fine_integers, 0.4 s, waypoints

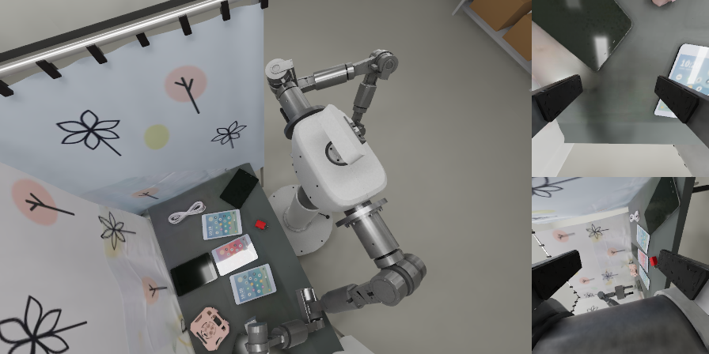R 17 -177 211, 98 12 -13, -15 16 -98, 94. L 484 431 118, 3 2 -100, -1 -100 -2, 94. Camera 346 200 1302, -14 -31 -94, -90 43 0
1745,-17720,21126,-12325,13036,-9363,9377,48410,43085,11753,-31240,187,-432,9371

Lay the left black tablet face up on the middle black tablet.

5951,-19569,21489,-13276,12518,-10882,9383,48347,43069,11673,-31241,187,-408,9371
